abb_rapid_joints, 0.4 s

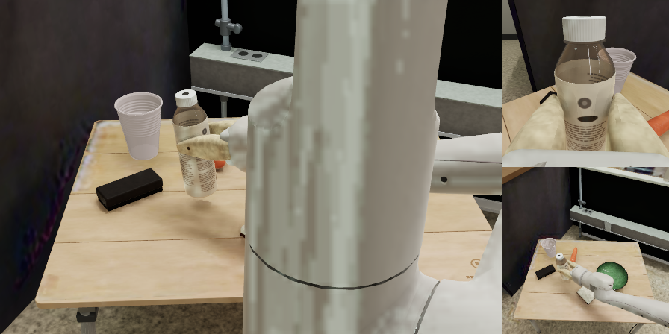R joints -36 72 82 98 -129 12 -120, 598 106 151, 63 73 -27, 76 -65 2, 65. Camera -379 105 737, 83 -8 -55, -10 -99 0
MoveAbsJ [-35.9,71.7,82.1,97.7,-129.5,11.9,-120.1], vmax, fine, tool0;
g_MoveTo 65.4;

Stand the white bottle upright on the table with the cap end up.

MoveAbsJ [-39.4,79.2,84.6,95.1,-134.4,7.2,-123.0], vmax, fine, tool0;
g_MoveTo 25.5;
